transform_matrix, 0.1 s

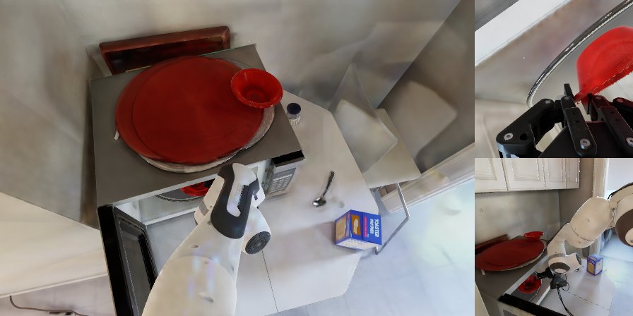R 694 172 119, 77 29 -57, 1 89 47, 18. Camera 344 131 923, 45 -3 -89, -7 -100 0
matrix: -0.639 0.012 0.769 0.694 0.365 0.885 0.289 0.172 -0.677 0.465 -0.570 0.119; gripper: 0.018

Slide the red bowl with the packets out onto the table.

matrix: -0.661 -0.042 0.750 0.656 0.324 0.885 0.335 0.165 -0.677 0.465 -0.571 0.139; gripper: 0.000
